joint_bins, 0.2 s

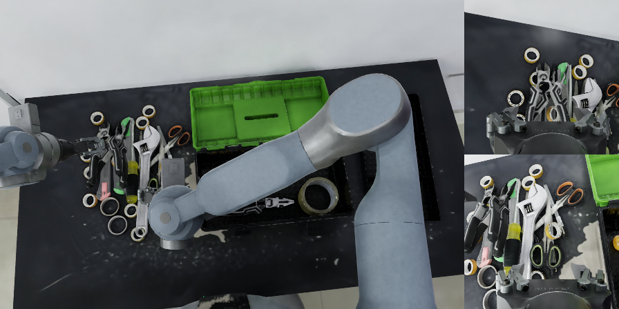R joints -149 -83 95 110 158 26 59, 366 130 77, 35 22 -91, -2 -97 -25, 74. L joints 105 49 -35 -106 -153 14 -6, 480 293 104, 31 -18 -93, 5 -98 21, 88. Camera 145 -18 1014, 30 -3 -95, -11 -99 0

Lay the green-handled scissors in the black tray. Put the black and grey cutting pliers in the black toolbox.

113 132 136 123 110 120 138 82 129 119 121 128 133 132 120 218
